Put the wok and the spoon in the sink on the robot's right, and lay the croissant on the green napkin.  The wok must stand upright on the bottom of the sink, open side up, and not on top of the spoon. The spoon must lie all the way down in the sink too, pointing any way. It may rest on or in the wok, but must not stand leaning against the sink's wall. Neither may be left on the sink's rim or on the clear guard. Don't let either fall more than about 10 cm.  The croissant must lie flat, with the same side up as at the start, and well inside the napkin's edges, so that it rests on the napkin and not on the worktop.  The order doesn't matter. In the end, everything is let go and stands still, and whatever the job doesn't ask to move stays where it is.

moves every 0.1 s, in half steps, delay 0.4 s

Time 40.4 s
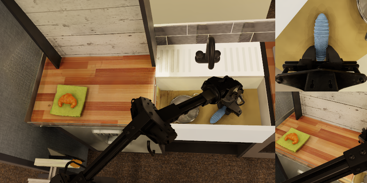C564 R536697319506600501434504575020

R498504499
hold
hold
hold
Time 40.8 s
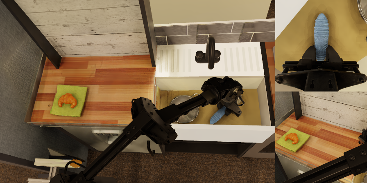C564 R536697319506600501434503575020

hold
hold
R500500500500500500525
R501500498500500500525
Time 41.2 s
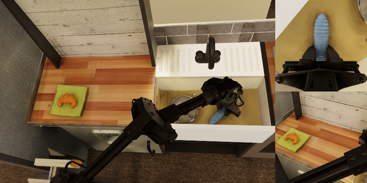C564 R536698319506600500434503575020

R500500500500500500516
hold
hold
hold
hold
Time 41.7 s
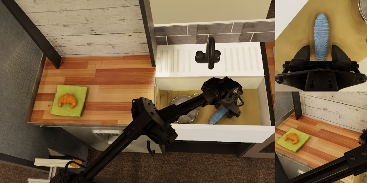C564 R536698319506600500434503575042

R498480499
R498458499
R498440499
R501426498
R500418494
R499410487
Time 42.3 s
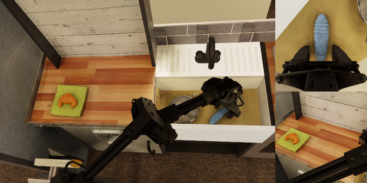C564 R536698319505600500434503575043

R499412491
R497418497
R497452501
R498480504
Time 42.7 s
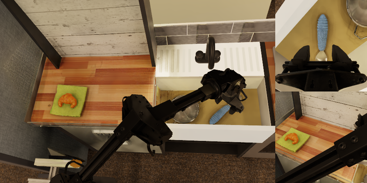C564 R535684318505600499434504575043

R497494501
R497496501
R497496501
R499496502
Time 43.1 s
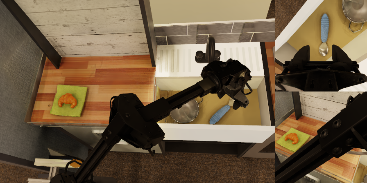C564 R535671316506600500434504575043

R499496502
hold
hold
hold
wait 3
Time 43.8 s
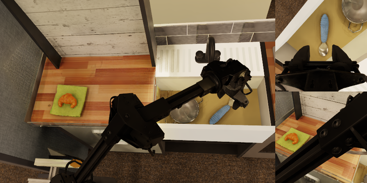C564 R535671316506600500434504575043

hold
hold
hold
hold
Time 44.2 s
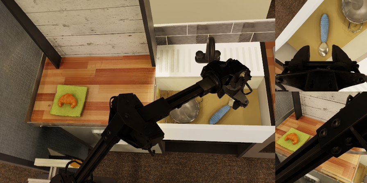C564 R535671316506600500434504575043

hold
hold
hold
hold
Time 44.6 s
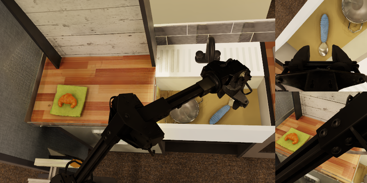C564 R535671316506600500434504575043

done
